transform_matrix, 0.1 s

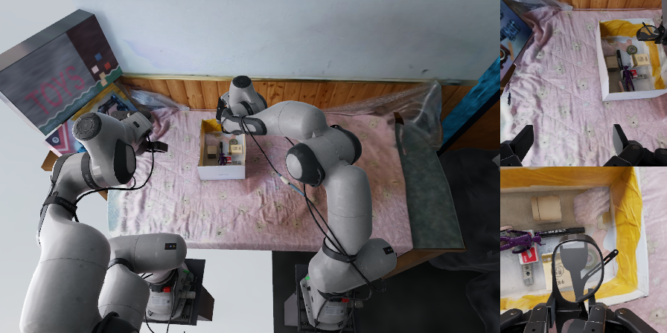R 656 86 175, 18 11 -98, 98 -3 18, 36. L 351 356 398, 47 -3 -88, 0 -100 4, 89. Camera -194 -16 1157, 55 2 -84, 5 -100 1
right matrix: 0.008 0.984 0.181 0.656 0.994 -0.027 0.108 0.086 0.111 0.179 -0.978 0.175; gripper: 0.036
left matrix: 0.882 0.003 0.472 0.351 0.020 -0.999 -0.032 0.356 0.471 0.037 -0.881 0.398; gripper: 0.089

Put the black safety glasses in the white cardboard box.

right matrix: -0.056 0.980 0.191 0.670 0.992 0.032 0.121 0.116 0.113 0.197 -0.974 0.169; gripper: 0.000
